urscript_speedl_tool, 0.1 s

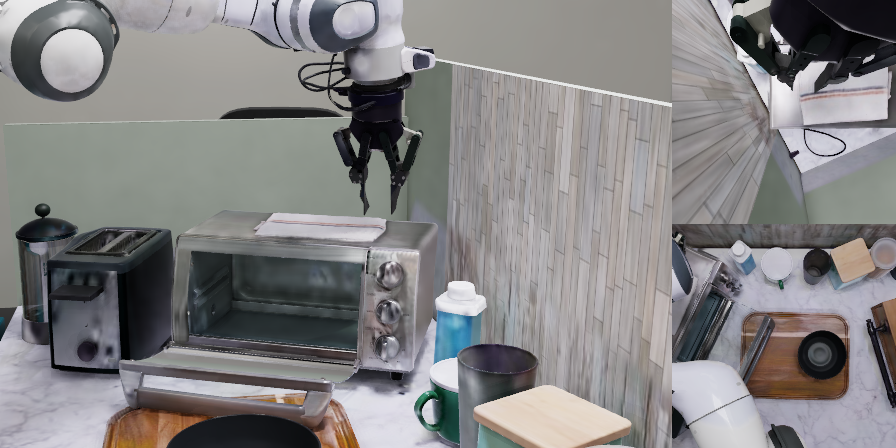R 70 301 1356, 5 98 18, -95 0 30, 40. Camera 551, 0 24 97, 100 -1 0

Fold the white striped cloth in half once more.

speedl(in_tool([0.011, 0.000, 0.032, 0.00, 0.00, 0.00]), a=5)
rq_move(139)
